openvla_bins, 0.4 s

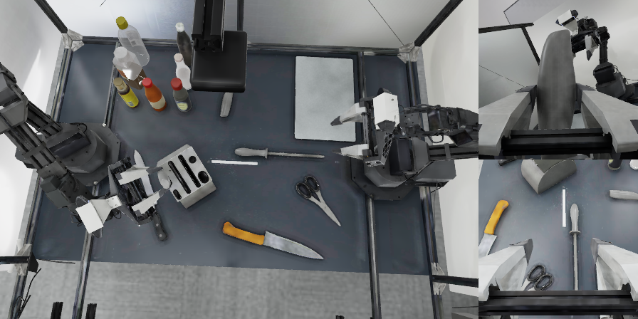R 229 -54 781, -81 12 57, 4 -96 26, 62. L -170 42 729, 90 -36 -23, 40 90 17, 40. Camera 1037, 0 -26 -96

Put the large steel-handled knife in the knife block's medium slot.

128 128 128 128 128 128 255 124 126 143 128 128 128 0
